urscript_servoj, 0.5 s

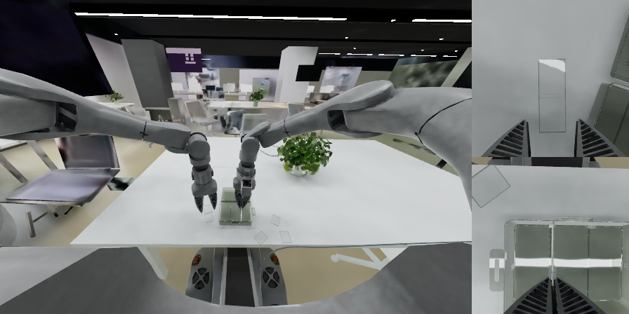R joints 17 -19 -125 -82 2 30 54, 211 -20 57, -6 7 -100, 3 100 6, 1. L joints -20 47 124 -113 -175 7 63, 183 141 76, 2 -1 -100, 31 -95 1, 50. Base. Camera -240 24 601, 87 -2 -50, -2 -100 2
servoj([0.2887, -0.3340, -2.1869, -1.4343, 0.0384, 0.5314, 0.9479]) # right
rq_move(253) # right
servoj([-0.3552, 0.8218, 2.1709, -1.9794, -3.0607, 0.1291, 1.1072]) # left
rq_move(149) # left
set_base([0.000, 0.000, 0.0000])

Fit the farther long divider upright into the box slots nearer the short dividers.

servoj([0.2704, -0.3265, -2.1904, -1.4191, 0.0236, 0.5315, 0.9349]) # right
rq_move(255) # right
rq_move(147) # left
set_base([0.000, 0.000, -0.0003])
